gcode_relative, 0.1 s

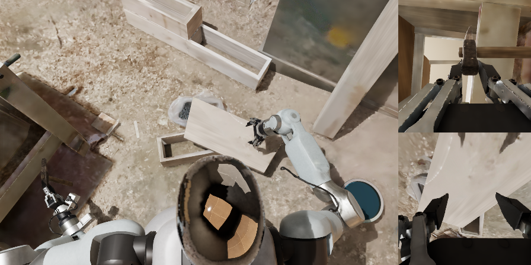R 464 -209 230, 18 32 -93, -98 -5 -21, 71. L 258 634 308, 81 58 0, 7 -8 -99, 23. Camera 4 38 1552, 34 -2 -94, -4 -100 1

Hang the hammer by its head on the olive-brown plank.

T1 G91 G1 X0.0 Y0.0 Z0.0 A0.0 B0.0 C0.0 S70.0
T2 G91 G1 X-5.6 Y13.4 Z2.5 A0.9 B0.4 C0.6 S0.0
